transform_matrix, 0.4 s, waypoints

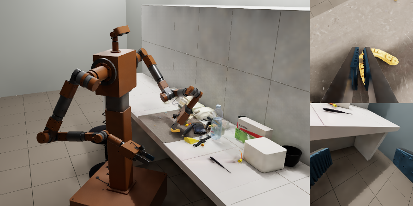R 380 -398 45, 93 -2 -37, 9 -95 29, 88. L 379 68 37, -55 -13 -83, -22 98 0, 6. Camera 851 -1619 849, -32 88 -34, 94 34 0
right matrix: 0.356 0.093 0.930 0.380 0.303 -0.953 -0.021 -0.398 0.884 0.289 -0.368 0.045; gripper: 0.088
left matrix: -0.808 -0.221 -0.547 0.379 -0.182 0.975 -0.126 0.068 0.561 -0.002 -0.828 0.037; gripper: 0.006

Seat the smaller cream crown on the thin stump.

right matrix: 0.357 0.093 0.930 0.379 0.303 -0.953 -0.021 -0.396 0.884 0.289 -0.368 0.044
left matrix: -0.806 -0.223 -0.548 0.378 -0.186 0.975 -0.124 0.068 0.562 0.002 -0.827 0.033; gripper: 0.000
